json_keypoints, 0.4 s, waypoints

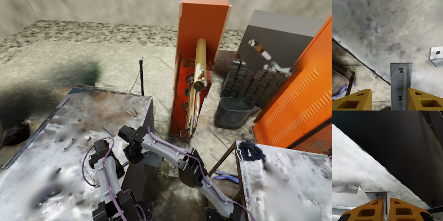R 203 266 71, -16 32 -93, -69 -71 -12, 2. L 145 322 67, 13 2 -99, 70 70 11, 26. Camera -94 67 852, 65 4 -76, 9 -100 2
{"right": {"points": [223.2, 227.7, 183.2, 211.1, 273.4, 72.4, 195.8, 257.8, 69.8]}, "left": {"points": [129.5, 319.0, 185.8, 161.1, 338.3, 69.3, 128.5, 305.7, 64.3]}}

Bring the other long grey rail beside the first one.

{"right": {"points": [223.2, 227.8, 183.6, 210.5, 272.8, 72.7, 196.6, 258.6, 70.3]}, "left": {"points": [131.1, 321.1, 184.9, 153.8, 329.7, 66.9, 139.8, 315.5, 64.9]}}
